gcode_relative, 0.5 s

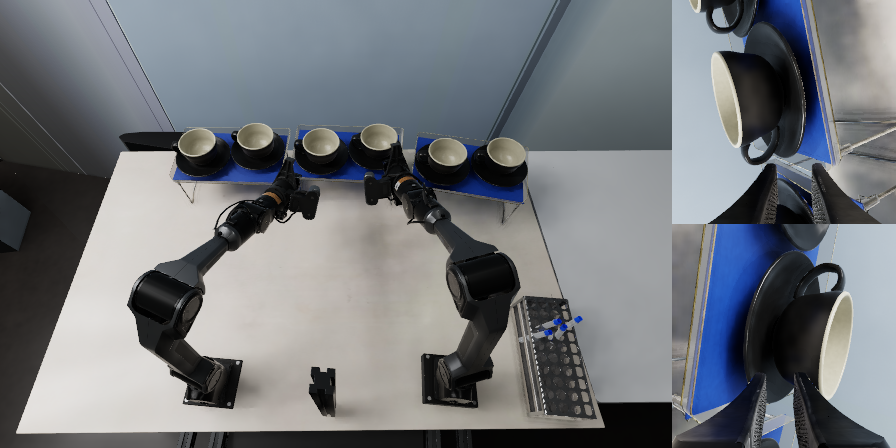R 508 -155 206, 84 20 -51, 50 13 86, 17. L 456 89 212, 81 -28 -52, -47 22 -86, 17. Camera -129 -18 986, 50 0 -86, 0 -100 0

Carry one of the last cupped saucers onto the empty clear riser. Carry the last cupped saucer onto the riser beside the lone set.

T1 G91 G1 X-28.8 Y-7.6 Z7.7 A0.1 B0.0 C0.3 S16.6
T2 G91 G1 X-11.7 Y4.5 Z2.4 A0.0 B-0.1 C0.0 S16.5
